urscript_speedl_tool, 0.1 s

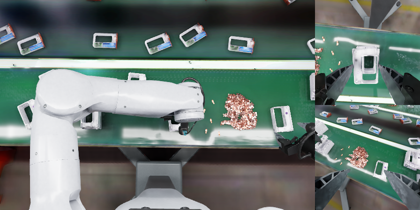R 414 819 74, -20 84 51, 93 0 36, 82. L 75 920 134, 0 100 0, -100 0 -9, 63. Camera 1000, 0 98 18, 100 0 0

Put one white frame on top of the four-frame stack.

speedl(in_tool([0.000, 0.000, 0.000, 0.00, 0.00, 0.00]), a=5) # right
rq_move(2) # right
speedl(in_tool([0.001, 0.075, -0.019, 0.00, 0.00, 0.00]), a=5) # left
rq_move(94) # left
